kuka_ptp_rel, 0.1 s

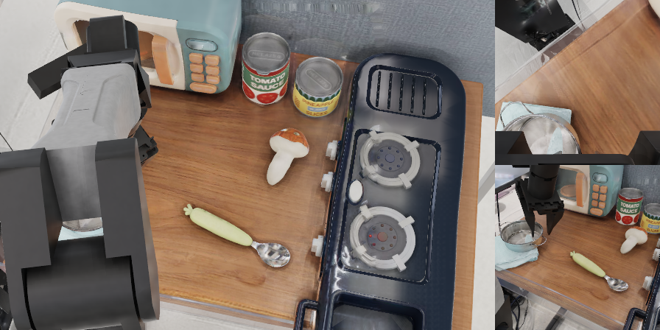R joints 17 105 68 -41 -18 -32, 307 124 33, 9 35 -93, 77 -61 -15, 38. Camera -26 -103 822, 44 7 -90, 17 -99 0

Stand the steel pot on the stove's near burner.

GRIP(0.0)
